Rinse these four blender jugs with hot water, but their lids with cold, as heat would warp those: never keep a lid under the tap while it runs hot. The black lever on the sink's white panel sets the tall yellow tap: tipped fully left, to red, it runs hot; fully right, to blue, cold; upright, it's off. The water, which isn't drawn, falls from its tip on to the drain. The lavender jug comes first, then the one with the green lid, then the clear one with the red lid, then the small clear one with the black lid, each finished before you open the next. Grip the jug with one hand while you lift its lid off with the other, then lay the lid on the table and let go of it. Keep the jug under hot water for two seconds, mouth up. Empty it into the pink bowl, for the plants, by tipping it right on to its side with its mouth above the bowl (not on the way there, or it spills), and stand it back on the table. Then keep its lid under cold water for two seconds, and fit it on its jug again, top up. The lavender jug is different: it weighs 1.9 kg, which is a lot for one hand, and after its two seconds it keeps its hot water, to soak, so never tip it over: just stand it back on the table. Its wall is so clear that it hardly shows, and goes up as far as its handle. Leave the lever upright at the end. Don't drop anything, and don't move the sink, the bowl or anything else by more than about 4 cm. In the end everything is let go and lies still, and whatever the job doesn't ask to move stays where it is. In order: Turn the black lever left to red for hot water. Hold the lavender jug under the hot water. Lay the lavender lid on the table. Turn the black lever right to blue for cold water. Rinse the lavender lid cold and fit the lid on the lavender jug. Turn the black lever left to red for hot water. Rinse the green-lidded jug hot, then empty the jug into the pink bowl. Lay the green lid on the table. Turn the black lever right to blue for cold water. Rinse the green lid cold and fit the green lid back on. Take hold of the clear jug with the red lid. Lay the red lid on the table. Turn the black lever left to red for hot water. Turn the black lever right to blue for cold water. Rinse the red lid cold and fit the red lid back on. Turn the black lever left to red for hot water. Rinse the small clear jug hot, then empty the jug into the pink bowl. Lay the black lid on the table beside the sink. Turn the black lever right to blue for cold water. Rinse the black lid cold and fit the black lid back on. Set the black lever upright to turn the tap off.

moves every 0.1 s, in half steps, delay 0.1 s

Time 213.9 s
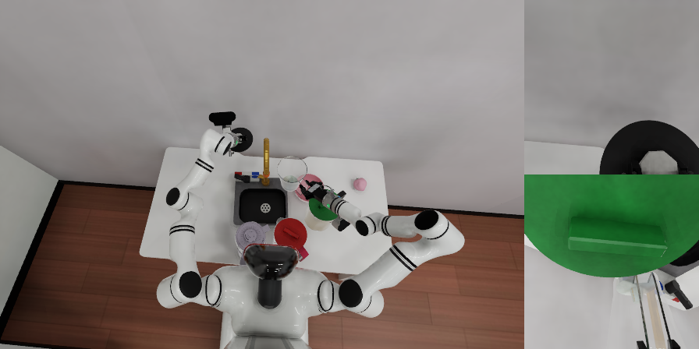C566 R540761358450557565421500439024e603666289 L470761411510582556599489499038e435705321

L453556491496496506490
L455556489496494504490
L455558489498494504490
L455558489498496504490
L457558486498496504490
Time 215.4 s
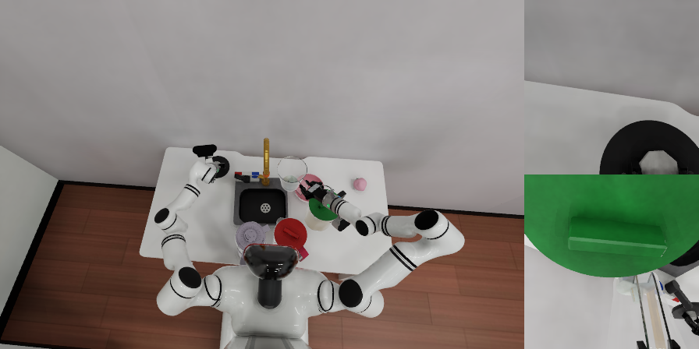C566 R540761358450557565421500439024e603666289 L442807398496586550600499510038e421728309

L490568473
L493568474
L494570474498498500490
L499568484
L500564494
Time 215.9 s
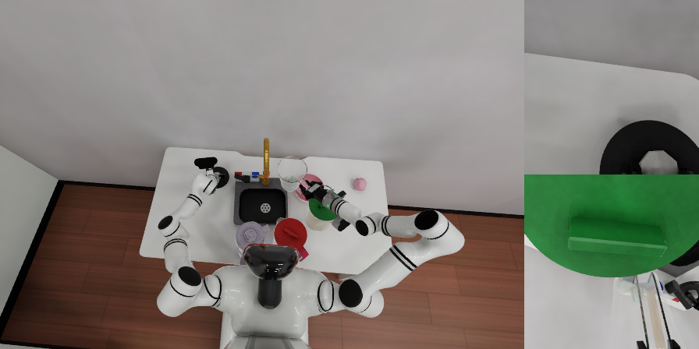C566 R540761358450557565421500439024e603666289 L441822393496587549599499510038e422734305

L498550500
L500534502
R479508489500492500490 L502516502
R459516478500484500490 L502504502
R444522471500478500490 L502498502500502502525
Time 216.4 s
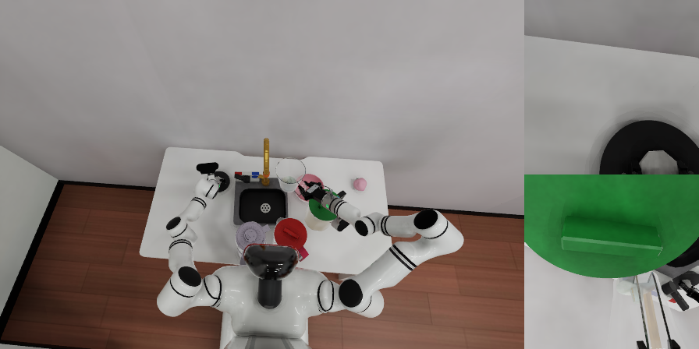C566 R536763356447558562424500435024e603668290 L440830392495587549599500510038e427737305

R446520471500476500490 L502498502500502502525
R467514482500484500490 L502500502500500500522
R473512486500488500490 L502490494500500500505
R469512484500486500490 L501480488
R465514480500484502490 L497478488
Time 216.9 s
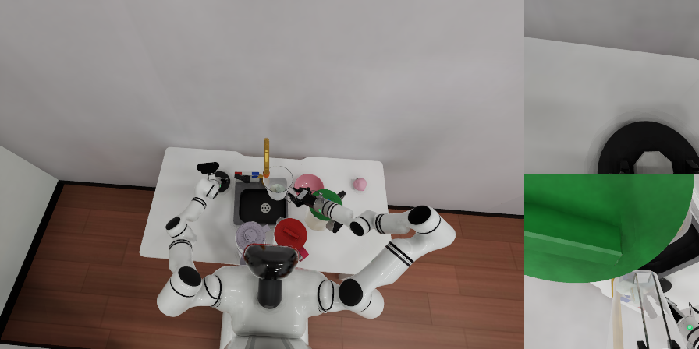C566 R525767350438558553435500424024e602672294 L441828392496587549600499510061e426736304

R479510489500490500490 L495486490
R483508491500492500490 L498488492
R484504493500492500490 L498488492
R485506491500494500490 L498488492
R488506493500496500490 L496490492
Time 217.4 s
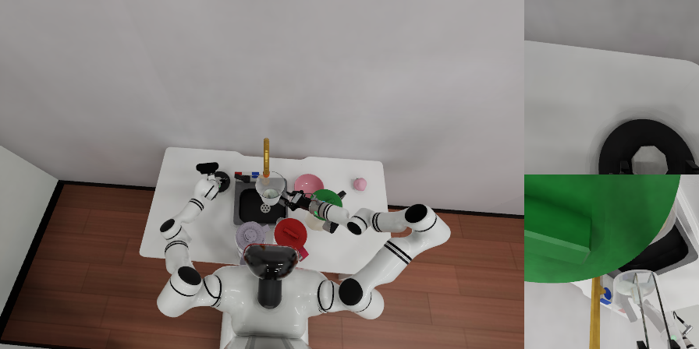C566 R520769347433558547442500419024e602675296 L442824390496587549600500510061e421736303

R488504493500494500490 L496492494
R488504493500494500490 L496492494
R488504495500494500490 L498490494
R492504496 L498494496
L496498498
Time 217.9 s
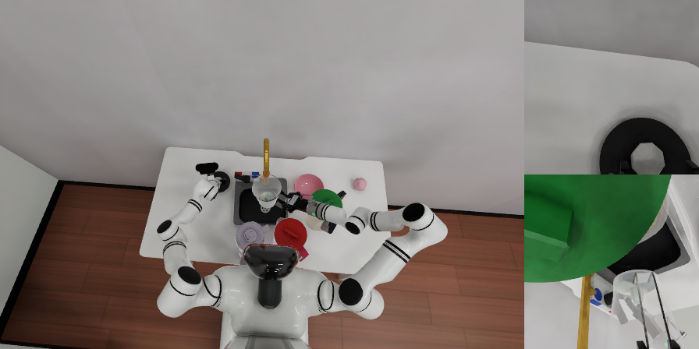C566 R518770345431558544446500416024e602676297 L442822389496587549600500509061e420736302

L496500498
L496500498
hold
L496502500
hold
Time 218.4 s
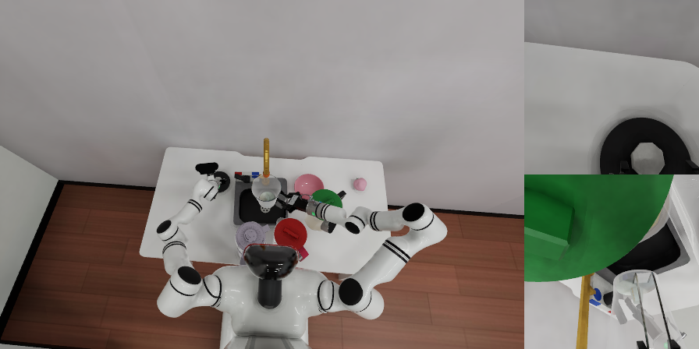C566 R518770346431558544445500416024e602676297 L441822388495587549600500510061e420736302

hold
hold
hold
hold
hold
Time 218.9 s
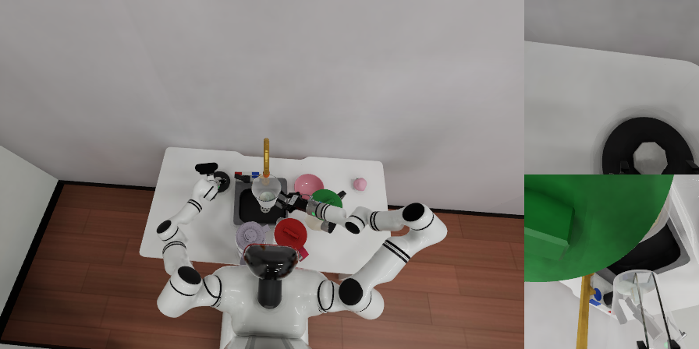C566 R518770346431558544445500416024e602676297 L441822388495587549600500510061e420736302

hold
hold
hold
hold
hold
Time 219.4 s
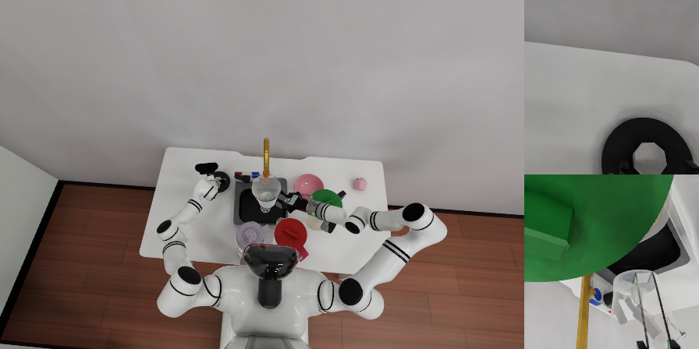C566 R518770346431558544445500416024e602676297 L441822388495587549600500510061e420736302

hold
hold
hold
hold
hold
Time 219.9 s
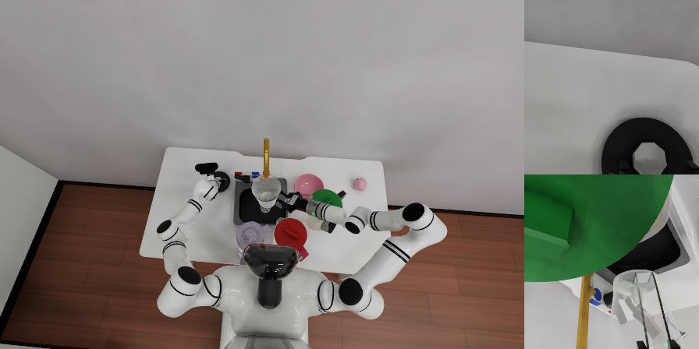C566 R518770346431558544445500416024e602676297 L441822388495587549600500510061e420736302

hold
hold
hold
hold
hold
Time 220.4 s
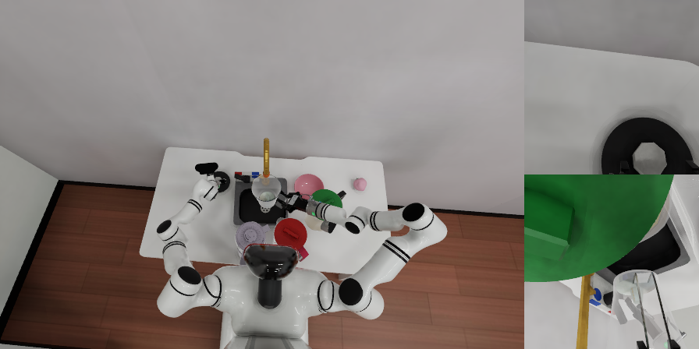C566 R518770346431558544445500416024e602676297 L441822388495587549600500510061e420736302

hold
hold
hold
R519506515500514500490
R538512532500528500490
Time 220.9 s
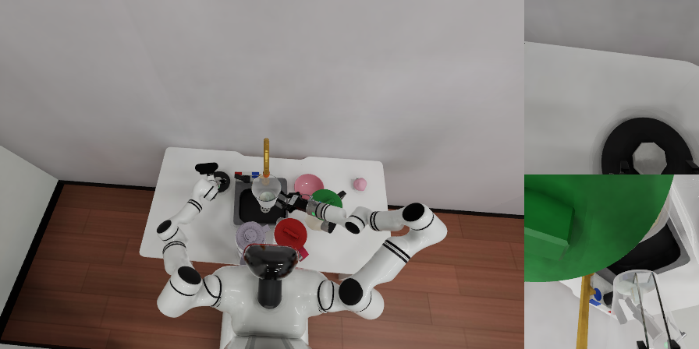C566 R519770347433557547443501418024e601676298 L441822388495587549600500510061e420736302

R548516537498538500490
R548514539500540500490
R544512537500540500490
R540512536498540500490
R530510534498540500490 L510492497508508496495
